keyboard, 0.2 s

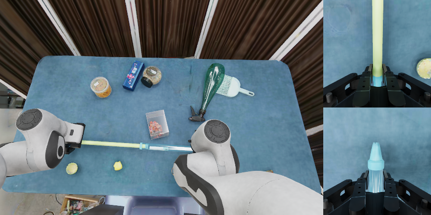R 155 808 118, 0 100 0, -6 0 -100, 26. L -370 819 151, -2 100 -1, -6 -1 -100, 17. Camera 865, 1 93 36, 100 -1 0

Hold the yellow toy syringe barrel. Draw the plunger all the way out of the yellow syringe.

R> x25 L> a7 w1 x16
